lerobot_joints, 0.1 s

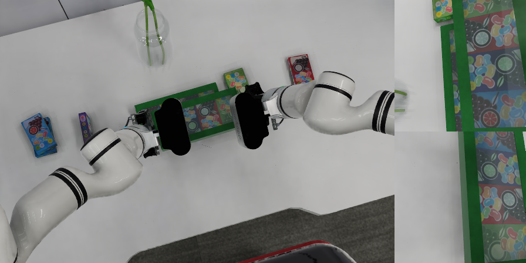R joints 46 93 -144 -68 -126 -43 142, 423 -133 78, 34 20 -92, 94 1 35, 10. L joints -60 -100 152 62 125 42 -152, 423 76 78, 33 -20 -92, -94 1 -34, 9. Camera 130 57 1077, 26 -7 -96, -27 -96 0
{"right_j1.pos": 45.7, "right_j2.pos": 93.1, "right_j3.pos": -144.3, "right_j4.pos": -67.8, "right_j5.pos": -125.9, "right_j6.pos": -42.7, "right_j7.pos": 141.8, "right_grip.pos": 17, "left_j1.pos": -60.0, "left_j2.pos": -100.1, "left_j3.pos": 151.7, "left_j4.pos": 61.6, "left_j5.pos": 125.3, "left_j6.pos": 42.3, "left_j7.pos": -151.9, "left_grip.pos": 15}

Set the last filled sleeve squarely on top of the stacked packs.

{"right_j1.pos": 49.8, "right_j2.pos": 96.6, "right_j3.pos": -143.5, "right_j4.pos": -60.9, "right_j5.pos": -122.6, "right_j6.pos": -42.3, "right_j7.pos": 138.8, "right_grip.pos": 16, "left_j1.pos": -59.3, "left_j2.pos": -100.1, "left_j3.pos": 148.2, "left_j4.pos": 57.0, "left_j5.pos": 121.2, "left_j6.pos": 41.5, "left_j7.pos": -143.9, "left_grip.pos": 15}
